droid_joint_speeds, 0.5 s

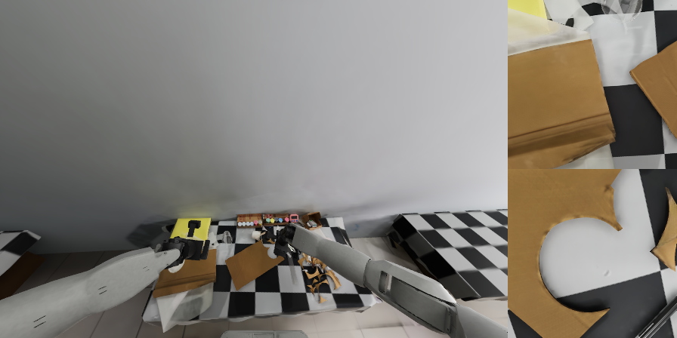R joints -34 -30 72 71 -5 -40 37, 518 -85 104, 7 21 -97, 96 -26 1, 89. L joints 15 77 -52 -126 102 27 -50, 410 305 363, 42 -2 -91, -7 -100 -1, 89. Torso joints -329. Base. Camera 156 60 1021, 77 0 -64, 0 -100 0

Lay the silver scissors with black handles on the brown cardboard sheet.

[0.26, -0.16, -0.41, 0.17, -0.24, -0.40, -0.26, 0.00, 0.00, 0.00, 0.00, 0.00, 0.00, 0.00, 0.00, 0.00, 0.000, 0.000, 0.000, 0.000]
